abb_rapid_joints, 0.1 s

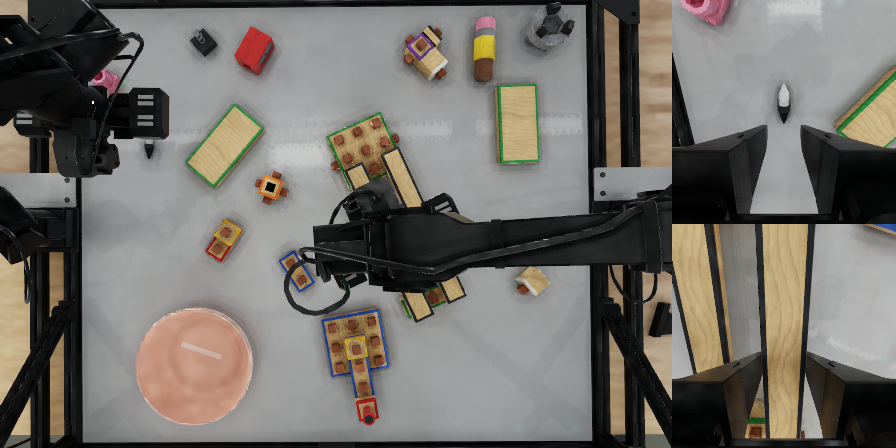R joints 4 115 85 -59 0 69, -26 -81 61, 0 0 -100, -42 91 0, 31. L joints 44 79 50 -61 -1 135, 148 305 99, 1 0 -100, -3 -100 0, 23. Camera -5 -6 716, 1 1 -100, -1 -100 -1
T_ROB_R: MoveAbsJ [4.2,115.2,84.8,-58.7,0.0,68.7], vmax, fine, tool0;
T_ROB_R: g_MoveTo 31.3;
T_ROB_L: MoveAbsJ [43.9,78.9,49.9,-61.3,-1.0,134.8], vmax, fine, tool0;
T_ROB_L: g_MoveTo 23.5;

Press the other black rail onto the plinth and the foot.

T_ROB_R: MoveAbsJ [4.5,116.0,85.4,-58.6,0.1,69.4], vmax, fine, tool0;
T_ROB_R: g_MoveTo 0.1;
T_ROB_L: g_MoveTo 24.3;
